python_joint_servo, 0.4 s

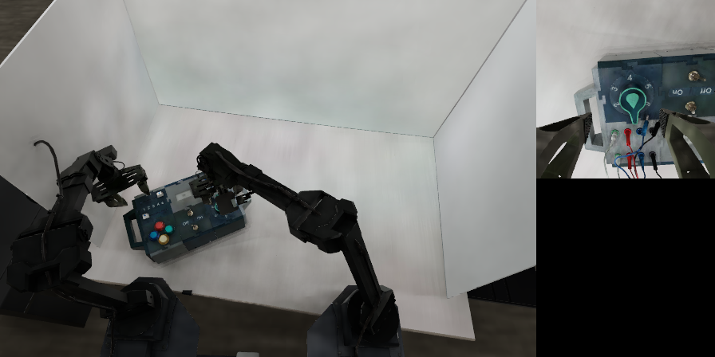R joints 51 31 -22 0 80 -151, 309 107 190, 0 0 -100, -38 92 0, 67. L joints 20 -2 31 -11 61 -2, 306 367 179, 7 -14 -99, -44 88 -15, 65. Camera -98 -33 995, 51 1 -86, 3 -100 1
right.servo_j([0.894, 0.541, -0.380, -0.008, 1.402, -2.641])
right.gripper.move(0.067)
left.servo_j([0.353, -0.039, 0.543, -0.191, 1.057, -0.027])
left.gripper.move(0.065)

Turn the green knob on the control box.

right.servo_j([0.896, 0.432, -0.277, -0.005, 1.394, -2.647])
right.gripper.move(0.068)
left.servo_j([0.365, -0.126, 0.592, -0.191, 1.098, -0.025])
left.gripper.move(0.068)
